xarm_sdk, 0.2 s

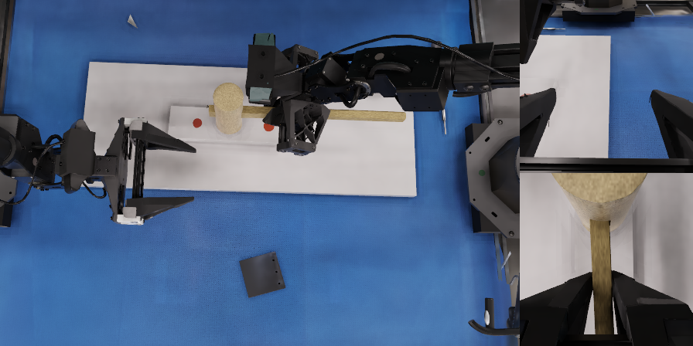R 80 -32 101, 3 52 -86, 100 -4 1, 10. L -22 86 123, -1 -100 -5, -100 1 0, 65. Camera -159 3 794, 21 -3 -98, 1 -100 4
right.set_servo_cartesian([80.4, -31.8, 100.8, 179.4, -31.1, 87.9])
right.set_gripper_position(131)
left.set_servo_cartesian([-21.5, 86.2, 122.7, -175.9, -87.0, -94.8])
left.set_gripper_position(846)

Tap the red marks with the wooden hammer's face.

right.set_servo_cartesian([81.0, -35.7, 102.1, 179.0, -31.2, 88.2])
right.set_gripper_position(0)
left.set_servo_cartesian([-21.5, 86.2, 123.0, -175.7, -87.1, -95.0])
left.set_gripper_position(850)
